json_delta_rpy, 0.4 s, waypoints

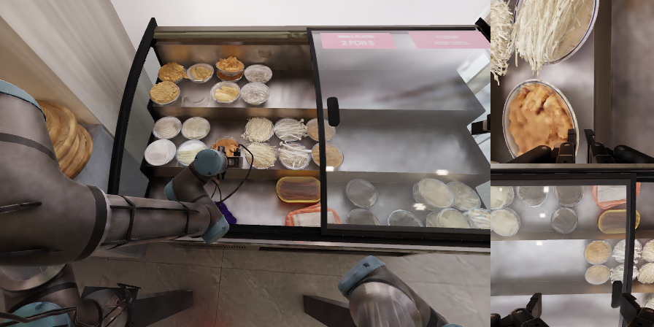R 373 -467 492, 47 2 -89, 0 100 2, 88. L 542 106 49, 49 1 -87, -87 0 -49, 13. Camera 115 -20 798, 49 4 -87, 4 -100 -2

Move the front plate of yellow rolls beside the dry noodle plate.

{"left": {"position": {"x": -3.7, "y": 1.7, "z": 40.4}, "rotation": {"roll": -0.1, "pitch": 0.0, "yaw": 0.0}}}
